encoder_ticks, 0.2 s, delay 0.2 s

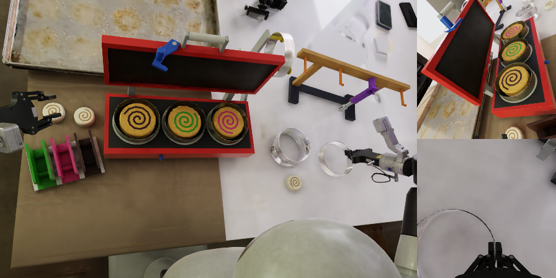R joints -47 72 60 -84 20 48 68, 349 -603 55, 46 11 -88, 29 -96 3, 3. L joints -90 92 84 -91 -47 -17 -63, 439 339 212, 49 -74 -47, -80 -17 -57, 34. Camera 153 203 864, 29 -31 -91, -11 -95 29
1512,2868,2728,1097,2272,2595,2818,3,1029,3100,3005,1016,1517,1849,1333,34

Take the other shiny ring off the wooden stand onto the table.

1529,2858,2668,1104,2308,2568,2765,0,1029,3100,3005,1016,1517,1849,1333,34
